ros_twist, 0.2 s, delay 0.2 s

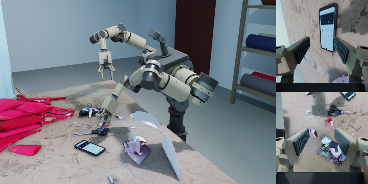R 500 -80 267, 2 50 -87, 100 -4 0, 51. L 638 273 105, 59 39 -70, -59 -39 -71, 49. Base. Head -8 58. Camera 874 1624 808, -31 -89 -34, -95 33 0

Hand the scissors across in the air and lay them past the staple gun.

right_twist: {linear: {x: 0.000, y: 0.000, z: 0.000}, angular: {x: 0.00, y: 0.00, z: 0.00}}
right_gripper: {position: 0.049}
left_twist: {linear: {x: 0.009, y: -0.040, z: -0.031}, angular: {x: -0.30, y: -0.04, z: 0.15}}
left_gripper: {position: 0.049}
cmd_vel: {linear: {x: 0.000, y: 0.000}, angular: {z: 0.00}}
head: {pan: 0.00, tilt: 0.00}
